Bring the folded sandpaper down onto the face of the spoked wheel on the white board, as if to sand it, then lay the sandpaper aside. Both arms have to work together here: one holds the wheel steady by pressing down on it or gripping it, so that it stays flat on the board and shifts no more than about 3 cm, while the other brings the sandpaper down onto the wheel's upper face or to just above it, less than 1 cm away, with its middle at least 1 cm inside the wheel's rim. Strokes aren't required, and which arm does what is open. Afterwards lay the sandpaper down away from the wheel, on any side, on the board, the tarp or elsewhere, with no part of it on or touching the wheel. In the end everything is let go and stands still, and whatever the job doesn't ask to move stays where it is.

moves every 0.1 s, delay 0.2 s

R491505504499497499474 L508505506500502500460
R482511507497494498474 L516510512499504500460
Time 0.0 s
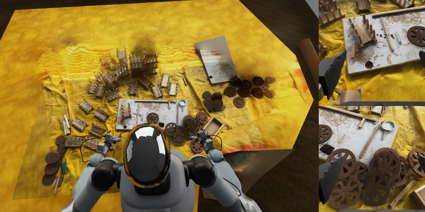C566 R569807332473557578594498534092e604715199 L406806327518556581597502477093e388718188

R474515511497491497479 L522514517499506501460
R471517512496490496492 L525515520499507501460
R474516511496491496500 L522514517499506501460
R473515511497491496500 L522514518499506501460
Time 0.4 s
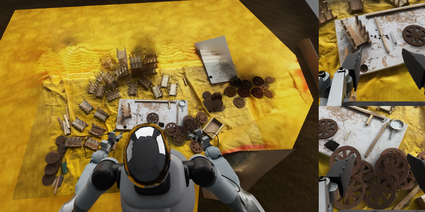C566 R562810335469560574591497541068e607718204 L412809332522557579596502472053e386723193

R471517511496490496500 L525517518498507501472
R470517512496490497500 L526516520498507500487
R471517514497490497500 L525516520499507500500
R470519512496490496500 L525517520499507501500
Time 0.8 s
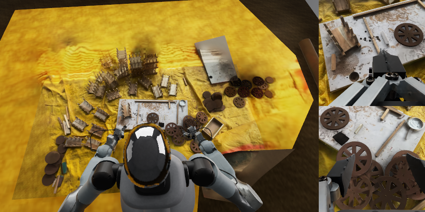C566 R549818339462566565584494555067e609726216 L423816340530559575593502462000e384732203

R471518512496490496500 L524517519498507501500
R470517513496490496500 L526517519498507501500
R470518513496490496500 L525517520499506501500
R470517513496490497500 L526517519499506500500
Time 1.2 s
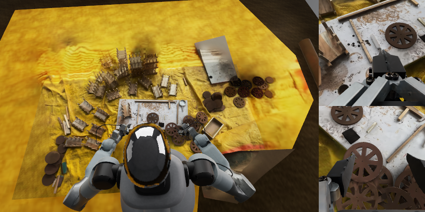C566 R538825344458572555574493567067e608735229 L433822348537561571588502453000e384741214

R471518513496490496500 L525520519498507500500
R471520513496490496500 L524521519498507501500
R471519512496490496500 L523521519499506501500
R473522511496491496500 L522524516499506501500
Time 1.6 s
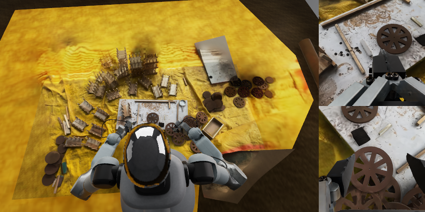C566 R527831348455577546565493576067e605742240 L443828355542562566584502445000e387748224

R474524512496491496500 L521527515498507501500
R475525510496490496500e484511540 L519528515498507500500
R478526510496490496500 L517529515498506500500
R479529509495490495500 L515533512498506501500
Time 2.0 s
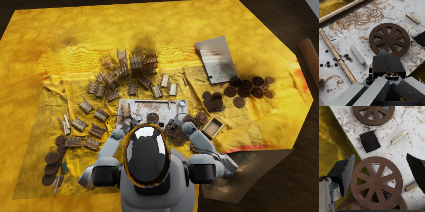C566 R514840353453582534551494586067e598750256 L453839363548564560577502436000e392754238

R479530509495490496500 L515533511498507501500
R482528509496491496500 L511532509498506501500
R489527507497493496500 L507529508499505501500
R491522504497494497500 L506526504499504501500
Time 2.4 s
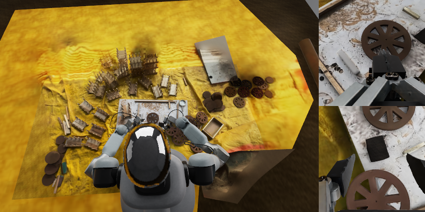C566 R505851356454586522538497592067e590753271 L460850368554565554570501429000e397759250

R493518503498495497500 L504521503498503501500
R495513503499496498500 L503514502
R496511501498497499500 L503510503500502500500
R498510501498498499500 L504510501
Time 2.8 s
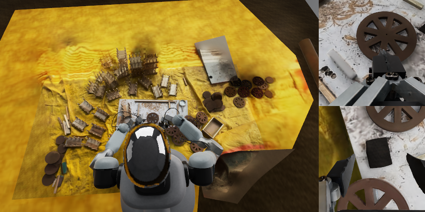C566 R501859358456588516530498595067e583755280 L462859370556566550567500425000e402760258

R498509502499498499500 L503510501499502501500
R497508501499498499500 L502508501
R497508501499498499500 L503506503500502500500
R497507501499498499500 L503508501
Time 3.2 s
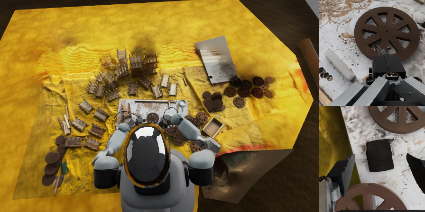C566 R500862359457589513527499596067e580755283 L463863371557567548565500424000e404761262

R498507501499498499500 L502508501
R499504501 L502504500
L502501500
hold
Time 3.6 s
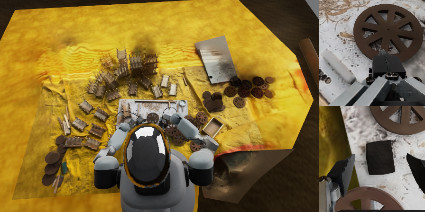C566 R499865359457590511525500597067e578755285 L463865372557567548564500423000e406761264

hold
hold
hold
hold
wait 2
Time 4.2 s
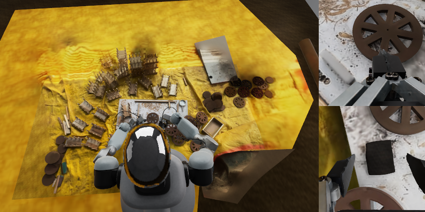C566 R499865359457590511524500597067e577755286 L464865371557567547564500423000e406761264

R501503499
R502505499
R503507499
R503508499
R503508499
R503508499
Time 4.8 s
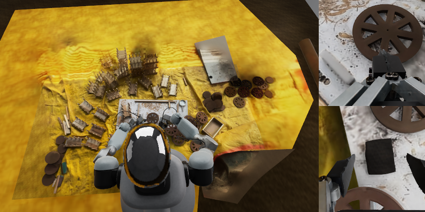C566 R499866359457590510524500597067e577756286 L464865372557567547564500423000e406761264

R502508499
R501508500
R501506500
R501504500
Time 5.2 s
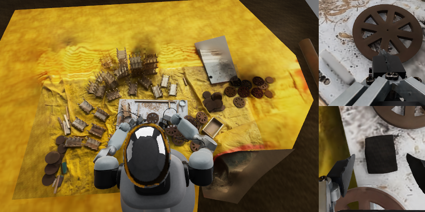C566 R500870359457590510524500597067e576756286 L464865372557567547564500423000e406761264

R501504501
R500504500
R501504500
R501503500
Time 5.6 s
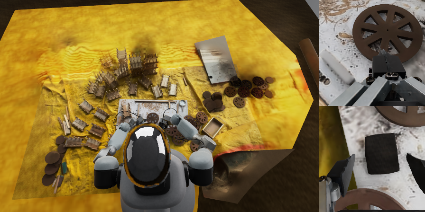C566 R500871359457590510524500597067e575756286 L464865372557567547564500423000e406761264

R500503500
R500503501
R500504501
R501504501
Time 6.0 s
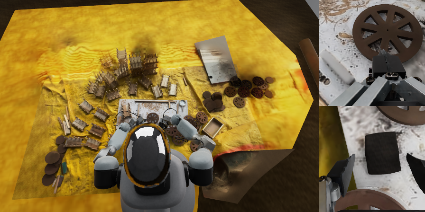C566 R500873359457590510524500597067e574757286 L464865372557567547564500423000e406761264

R501504500
R501503500
R501503500
R500500500
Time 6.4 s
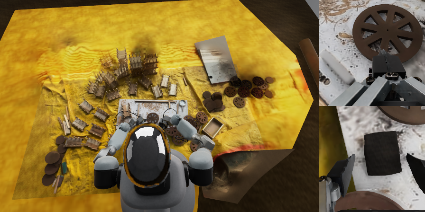C566 R500874359457590510524500597067e573757287 L464865372557567547564500423000e406761264

R500500500
hold
hold
R500500500 L502505501
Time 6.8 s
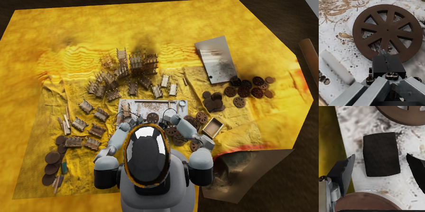C566 R499874359457590511524500597067e573757287 L464865372557567547564500423000e406761264

R501499500 L503509501
L502509500
R500499500500500500489 L499508500
R501500500500500500489 L499508501
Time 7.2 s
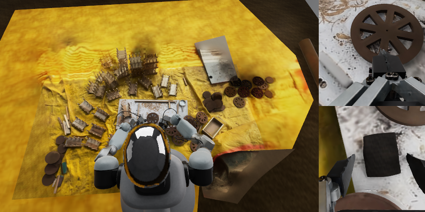C566 R499874359457590511524500597067e572757287 L465867372558566547563500423000e408762266

R501500500500500500492 L501508501
R501500499500500500460 L500507500
R500500500500500500460 L499507500
R500500499500500500460 L498506500
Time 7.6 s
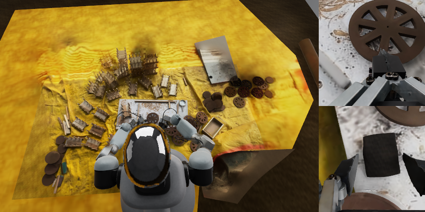C566 R499874359457590511524500597053e573757287 L466870372558567547563500423000e410762268

R500500499500500500460 L499505500
R500500499500500500460 L499503500
R500500500500500500460
hold
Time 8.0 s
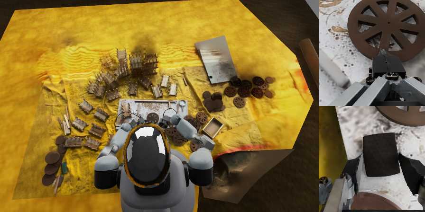C566 R499873359457590511524500597046e573757287 L465872372558567547563500423000e411762269

hold
R500493501500501500490
R499487501500503500490 L499501499
R492481508500505501490
R486478515501506501490 L499502499
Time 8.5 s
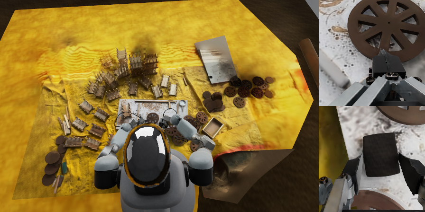C566 R500872359458590511525500597046e573757287 L465872372558567547563500423000e411762269

R480483523501506501490 L499502499
R475490526501506501490 L499502499
R475495528501507501490 L499502499
R477498527500508500490 L499502498
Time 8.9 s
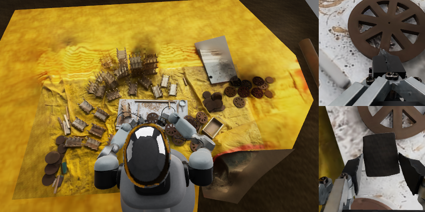C566 R495866364459590514533500594046e572757287 L465872372558566548563501423000e411762269

R478499527500508500490 L499502498
R479498525500507501490 L499502498
R488499517500505500490 L499502498
R492504513500504500490 L499502498
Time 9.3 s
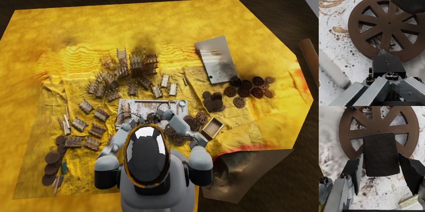C566 R485866374460590519542500591046e561758292 L465872372558566548563501423000e411762269

R492508511500504500490 L499502499
R492508509500503500490 L499501499
R494506508500503500490e491495511 L499501499e495498502
R496504507e496494510 L499501499e495498503
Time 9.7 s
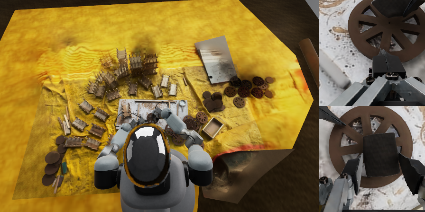C566 R481868379462590521547500588046e554757295 L465872372558566548563501423000e411762270

R499505504 L499501498
R499506502500501500490 L499501498
R499507501 L499501498
R498506502501502501490 L499501498
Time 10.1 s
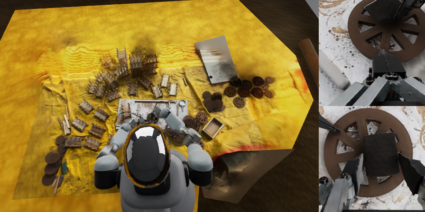C566 R480870380462590522550500587046e551756298 L466872373558566548564500423000e410761270

R499506501 L499501498
R501506498e499498504 L499501498
R503505497e501498504 L499501498
R505505496 L499501498
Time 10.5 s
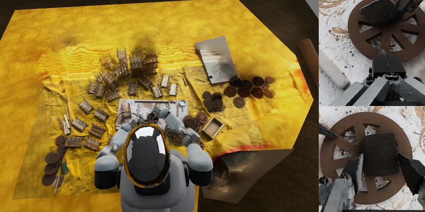C566 R479871382461589524551500586046e549756299 L466872373558566548564500423000e410761270

R505505496 L499501498
R505505496 L499501498
R505505496 L499501498
R505505496 L499501498
R505505496 L499501498
R506496496 L499501498
R507487496 L499501498
R517482499 L499501498
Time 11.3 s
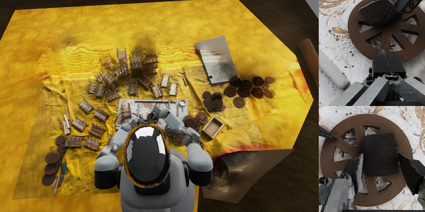C566 R479871382461589523551500586046e550755299 L466872373558566548564500423000e410761270

R523480502 L499501498
R520488503 L499501498
R522496502 L499501498
R525498500e522494501 L499501498
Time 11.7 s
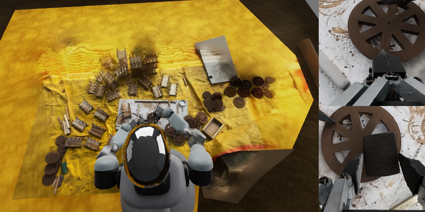C566 R487866381463590523551500586046e560755297 L466872373558566548564500423000e410761270

R530500502e522493501 L499501498
R532500503 L499501498
R529498502 L499501498
R529499502 L499501498
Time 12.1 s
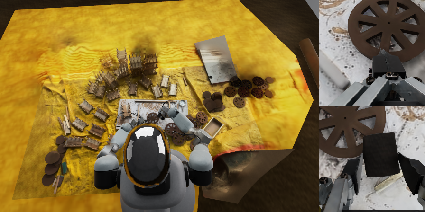C566 R497866381463590523552500585046e567754296 L466872373558566548564500423000e410761270

R530500501 L499501498
R530499501 L499501498
R529499502 L499501498
R525504502 L499501498
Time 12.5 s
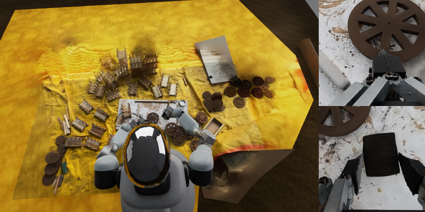C566 R509865381462590523551500586046e574752295 L466872373558566548564500423000e410761270

R518507502 L499501498
R518508501 L499501498
R516506502 L499501498
R510504502 L499501498
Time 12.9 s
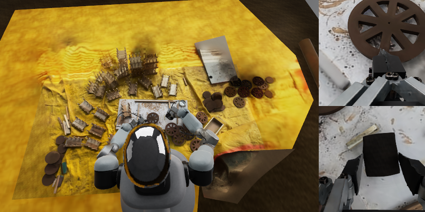C566 R519868381462590523551500586046e578751294 L466872373558566548564500423000e410761270

R505505502 L499501498
R502506502 L499501498
R500507502 L499501498
R499507502 L499501498
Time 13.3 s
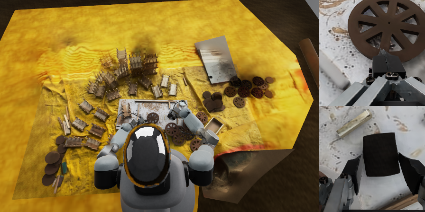C566 R523870381462590523551500586046e578751295 L466872373558566548564500423000e410761270

R500507502 L499501498
R500506501 L499501498
R500503501 L499501498
R501503500 L499501498
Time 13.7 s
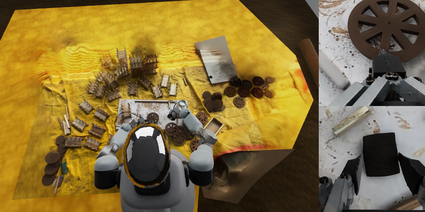C566 R523873381462590523551500586046e576751296 L466872373558566548564500423000e410761270

R501503499 L499501498
R501503498 L499501498
R501503498 L499501498
R501503498 L499501498
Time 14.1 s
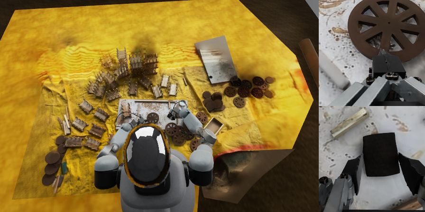C566 R522873383461589523551500586046e575751296 L466872373558566548564500423000e410761270

R501503498 L499501498
R501503498 L499501498
R501502498499500499521 L499497498
R501502498499500499521 L499493498
R501502498500500499519 L499483499
R502501499500500500508 L500472502
R501492499 L500462505502500499540
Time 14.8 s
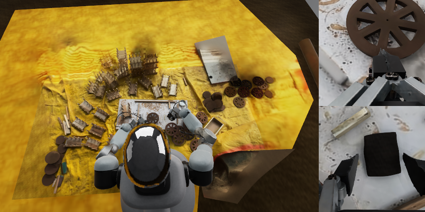C566 R522873382462590523551500586058e575751296 L465872371557567547563500423000e409761269

R501482499 L500458504502500499540
R500467501501500500527 L501461503502501499540
R498456501501500501527 L502465503502501498540
R497464502501499501521 L503476503502500498540
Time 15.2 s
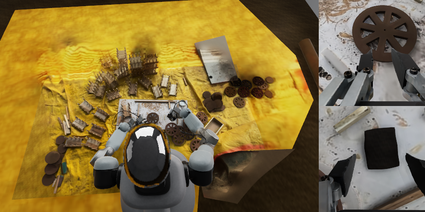C566 R524871381463590522552500586065e578750295 L463862370556568546564500423025e402760262

R496478502501499501507 L502486502502500499540
R496488501 L502492502501500499529
R499490501 L500492503501500500516
R499490501 L500492503501500500506
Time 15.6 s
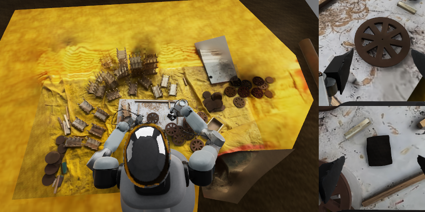C566 R524858381463590522551500586091e586747292 L463854370557567547564500423081e398758259

R499490501 L501491503
R498492501 L501493503
R499495502 L500494503
R499498502 L500495503
